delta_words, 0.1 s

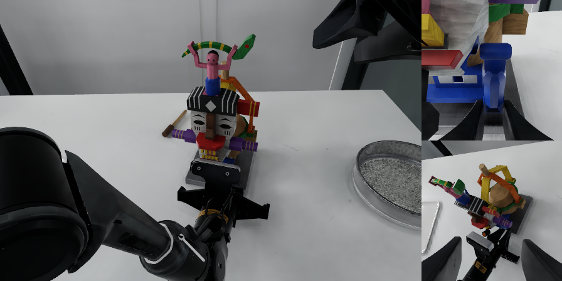R 141 118 297, -43 66 62, 90 40 19, 50. L 33 437 386, 25 30 92, 96 -1 -26, 16. Camera 470, -1 65 76, 100 1 0

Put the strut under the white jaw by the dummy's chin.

R right 0 tipaway 0 close 1 L left 4 down 3 tipnear 1 close 16
